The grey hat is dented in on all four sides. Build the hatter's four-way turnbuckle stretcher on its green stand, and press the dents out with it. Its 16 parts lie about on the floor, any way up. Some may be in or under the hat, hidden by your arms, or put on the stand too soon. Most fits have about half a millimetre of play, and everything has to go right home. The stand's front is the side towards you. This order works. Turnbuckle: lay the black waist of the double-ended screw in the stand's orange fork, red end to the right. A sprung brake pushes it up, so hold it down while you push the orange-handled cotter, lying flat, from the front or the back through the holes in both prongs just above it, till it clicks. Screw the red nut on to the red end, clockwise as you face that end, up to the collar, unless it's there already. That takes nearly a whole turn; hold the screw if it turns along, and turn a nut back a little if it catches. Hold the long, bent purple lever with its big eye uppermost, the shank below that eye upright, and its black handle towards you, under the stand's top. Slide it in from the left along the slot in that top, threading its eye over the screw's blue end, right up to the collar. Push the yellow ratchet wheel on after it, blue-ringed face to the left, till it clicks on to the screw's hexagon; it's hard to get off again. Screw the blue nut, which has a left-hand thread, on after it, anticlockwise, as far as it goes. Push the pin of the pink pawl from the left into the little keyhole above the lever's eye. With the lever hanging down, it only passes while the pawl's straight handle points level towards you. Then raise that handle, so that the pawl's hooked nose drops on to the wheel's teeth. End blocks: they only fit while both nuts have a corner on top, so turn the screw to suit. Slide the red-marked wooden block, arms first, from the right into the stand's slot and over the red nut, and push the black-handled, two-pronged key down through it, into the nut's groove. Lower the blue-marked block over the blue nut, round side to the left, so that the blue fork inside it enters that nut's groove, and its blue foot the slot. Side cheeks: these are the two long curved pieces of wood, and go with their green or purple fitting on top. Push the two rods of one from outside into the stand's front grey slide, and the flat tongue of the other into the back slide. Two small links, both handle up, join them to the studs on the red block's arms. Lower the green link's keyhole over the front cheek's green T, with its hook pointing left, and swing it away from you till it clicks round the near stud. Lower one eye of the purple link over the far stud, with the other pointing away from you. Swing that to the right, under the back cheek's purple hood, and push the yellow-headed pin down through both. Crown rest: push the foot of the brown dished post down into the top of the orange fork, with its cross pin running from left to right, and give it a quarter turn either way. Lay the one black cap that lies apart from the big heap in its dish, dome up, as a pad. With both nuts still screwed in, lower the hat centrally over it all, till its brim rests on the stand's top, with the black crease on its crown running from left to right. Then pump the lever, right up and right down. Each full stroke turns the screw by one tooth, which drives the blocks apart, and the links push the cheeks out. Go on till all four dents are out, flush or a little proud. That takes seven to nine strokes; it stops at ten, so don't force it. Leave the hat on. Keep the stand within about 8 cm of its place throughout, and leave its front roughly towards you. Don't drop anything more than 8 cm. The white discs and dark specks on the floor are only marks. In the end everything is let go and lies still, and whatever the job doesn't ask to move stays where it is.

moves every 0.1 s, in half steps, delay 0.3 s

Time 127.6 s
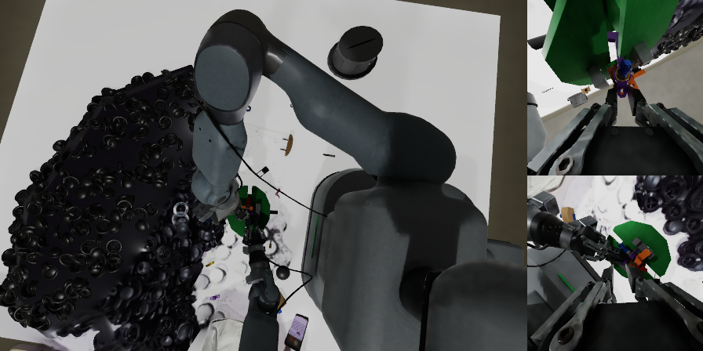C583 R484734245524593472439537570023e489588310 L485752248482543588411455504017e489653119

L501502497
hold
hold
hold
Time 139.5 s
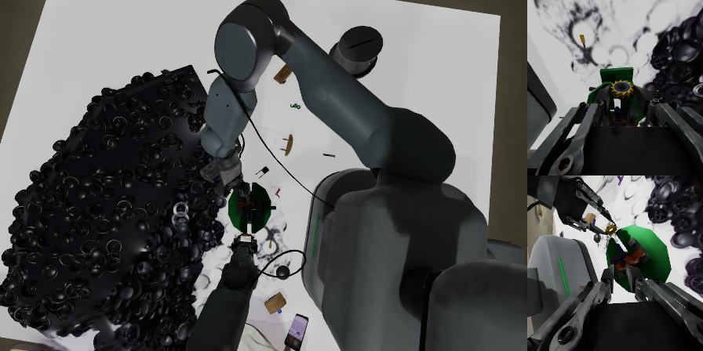C583 R484740257523578442430555546023e496601328 L481758226499597526400497506040e462612156

R499504506 L499500513
L498500508e502508492
L498500504e502508489
hold
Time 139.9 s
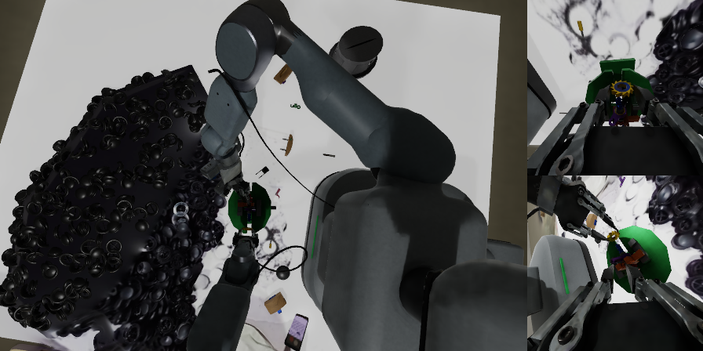C583 R484741257523577440430556544023e496602328 L482757231499596528400497507040e461613158

hold
hold
hold
hold
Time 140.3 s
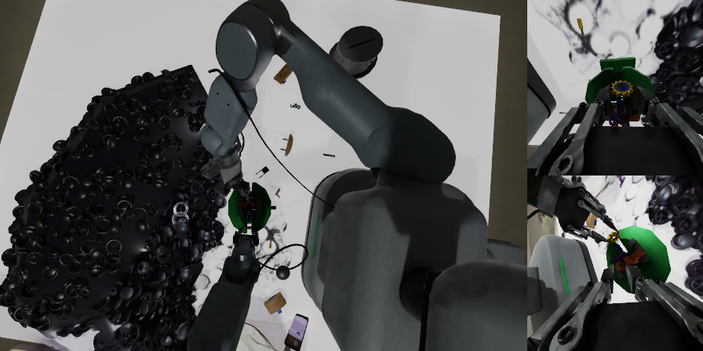C583 R483741257523577440430556544023e496602328 L482757231499596528400497507040e461615157

hold
L507502503505492508490
L511506507508484516490
L530506502504492507490
L524500508
L504498514
L505498516
L501500513e501512497
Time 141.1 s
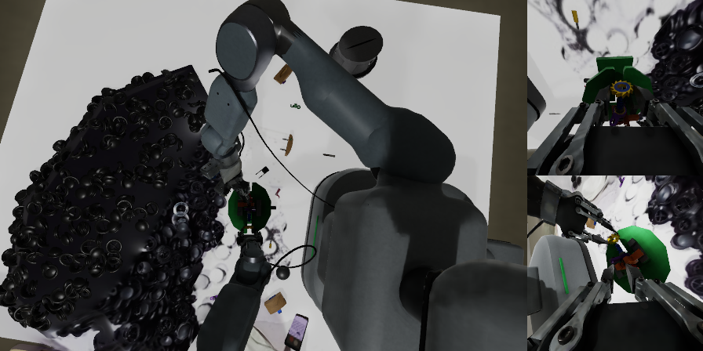C583 R483741257523577440430556545023e497602329 L483758232490595531401490500040e462619155

L500500514e502514496
L500500514
L499498510
hold
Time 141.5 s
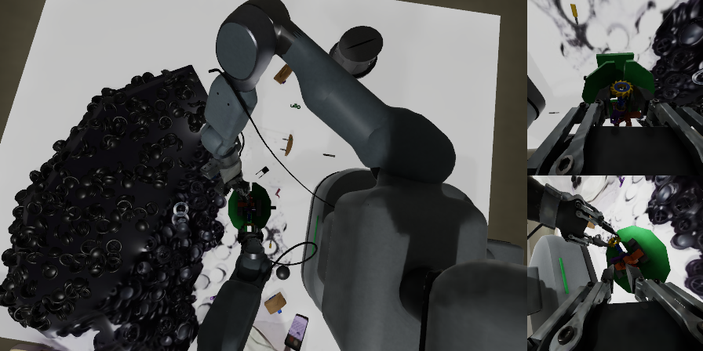C583 R483741257523577440430556545023e497602329 L484758235490595531401490501040e462621156

hold
hold
L503502501502498499490
hold
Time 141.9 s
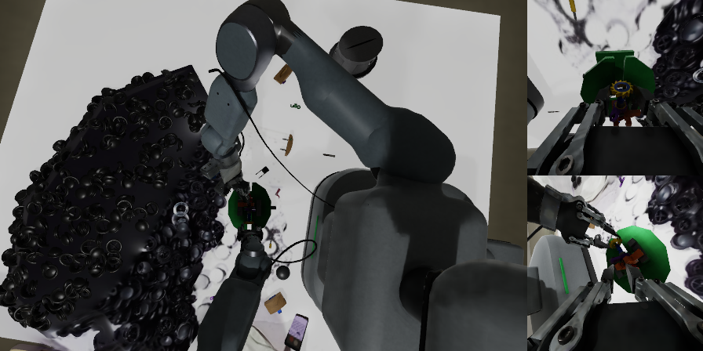C583 R483741257523577440430556545023e497602329 L484758236490595531401490500040e462622156

L503502501
L500500504
L500500507
L500500507
L500500504
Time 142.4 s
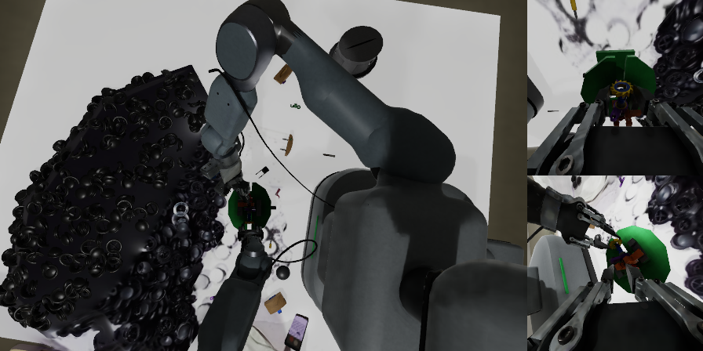C583 R483741257523577440430556545023e497602329 L484758237490594531401490500040e462622156

Le503508493
Le502508492
hold
hold
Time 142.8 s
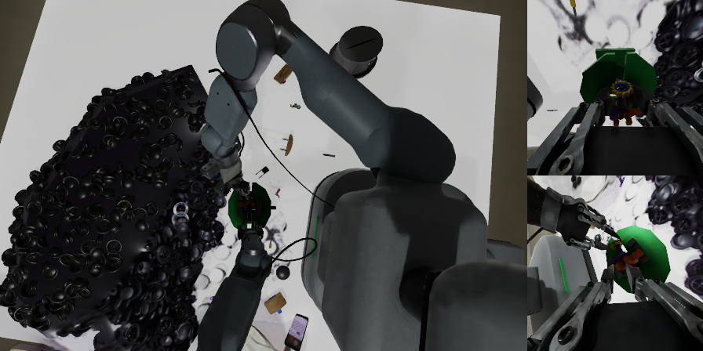C583 R483741257523577440430556545023e497602329 L484758238490594531401490500040e462622157

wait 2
L500500504497500499490
L500498512
L500498519
L501500516
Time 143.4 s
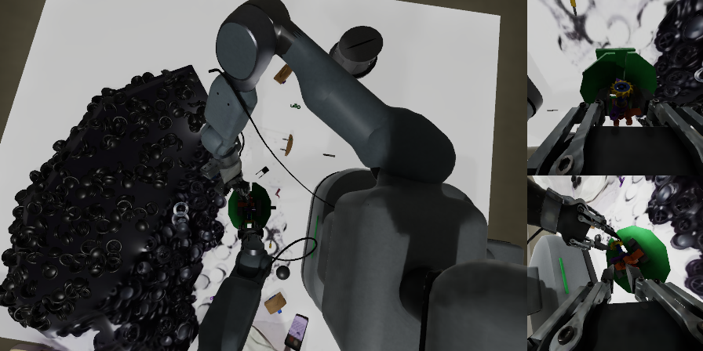C583 R483741257523577440430556545023e497602329 L484758238490595531400490500040e462623156

L502500515
L502500515
L502500511
L499500510
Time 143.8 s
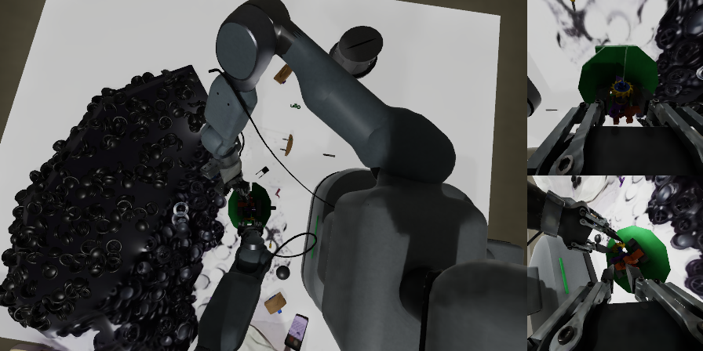C583 R483741257523577440430556545023e497602329 L484758241491595530400490500040e462624158

L500500512
L502500511
L502500506
Le501508494
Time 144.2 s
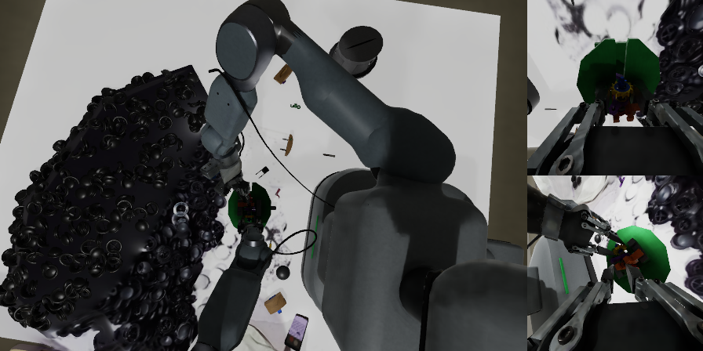C583 R483741257523577440430556545023e497602329 L484758243491595530400490500040e462624160

Le501506494
hold
hold
hold
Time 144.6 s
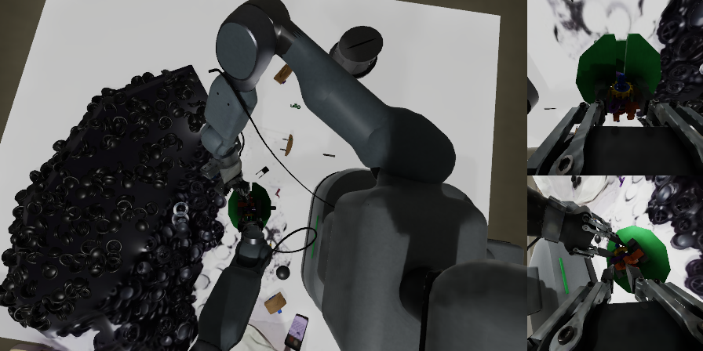C583 R483741257523577440430556545023e497602329 L484757244491595530400490500040e462625160

L502500506
L500500512
L501500513
L501500513
L501500516
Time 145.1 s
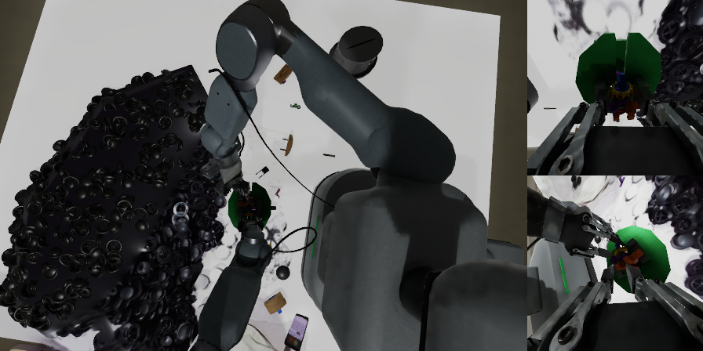C583 R483741257523577440430556545023e497602329 L484758245491595530400490500040e462626160

L501498516
L501500509
hold
hold
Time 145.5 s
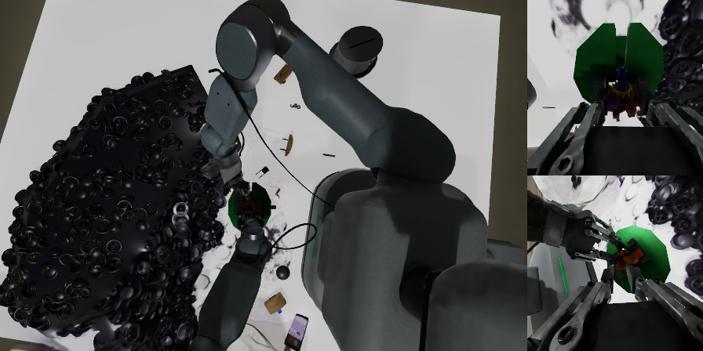C583 R483741257523577440430556545023e497602329 L484757247491595530400490500040e461626162

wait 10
L500500504500500500514
L500500504500500500508
L501500502500500500506
hold
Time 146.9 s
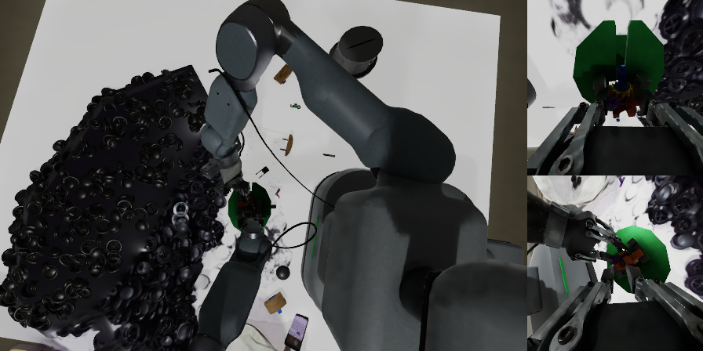C583 R483741257523577440430556545023e497602329 L484758248491595530400490500040e461626163

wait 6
R498510527504502500500
R497520552511506498500
R496526569515508498525
R493524568516508499525
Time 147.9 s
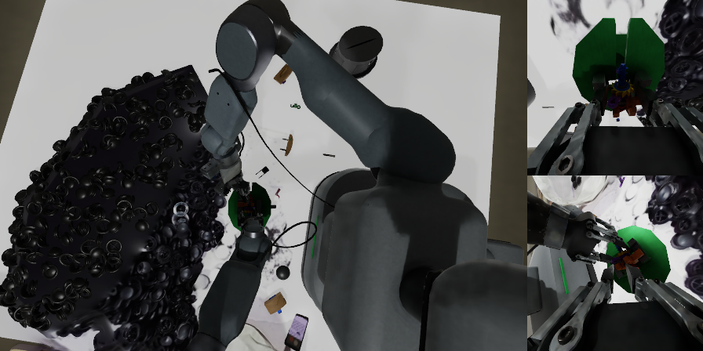C583 R483741258523577440430555545023e497602329 L484758248491595530400490500047e461626163

R491524567514506500517e516504521
R492524569513506499500e516508521
R491526567515508498500
R492526566515508498500
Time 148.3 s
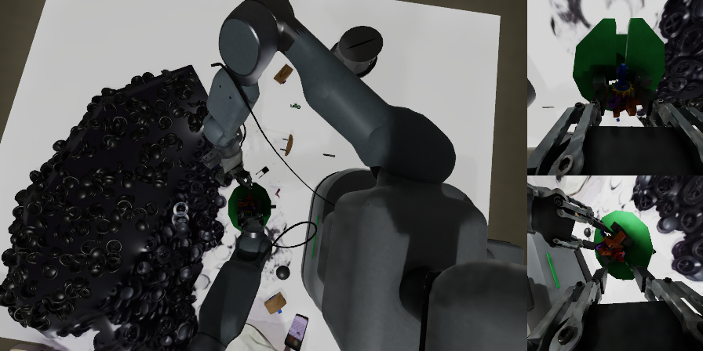C583 R483746271521582447433552553045e498602331 L484758248491595530400490500047e461626163

R495526567515508498500
R496528569515508498500
R495528567515508498500e513514518
R494528570515508498500e516516518
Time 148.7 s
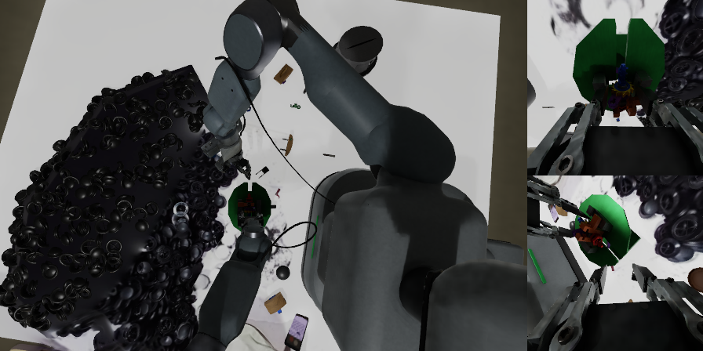C583 R482751284520587454437547561047e500603333 L484758248491595530400490500047e461626163

R492526566514508500500
R490524566514508500500
R496526569515508498500
R496526571515508498500
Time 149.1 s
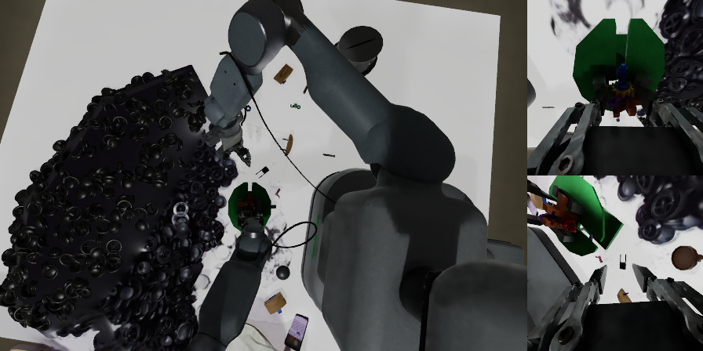C583 R481756298520591463441541569047e502606336 L484758248491595530400490500047e461626163

R494526570515508498500
R494526570515508498500
R494526570515506498500
R494526570515506498500e503522505
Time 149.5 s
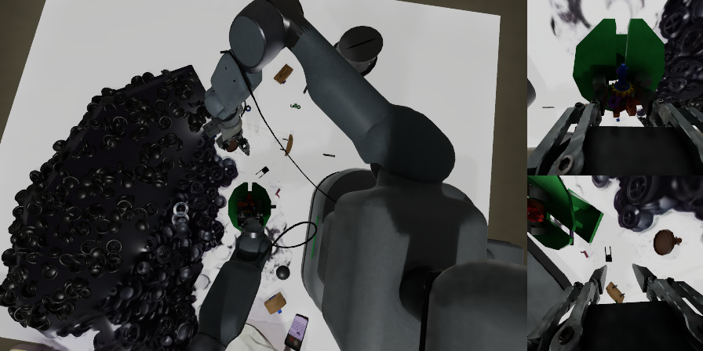C583 R480761312519594471445535576047e503608336 L484758248491595530400490500047e461626163

R493526568516508499500e502524503
R492526566514508500500
R495526567515508498500
R494526570515508498500
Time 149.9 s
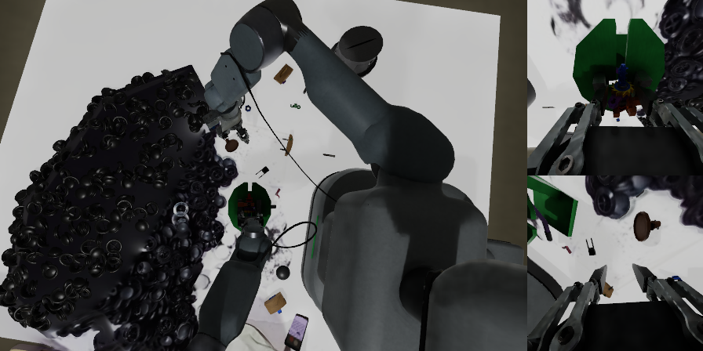C583 R480766326520596480450527582047e502612336 L484758248491595530400490500047e461626163

R493526568515506498500
R494526570515506498500
R493526568515508498500
R494524570515508498500
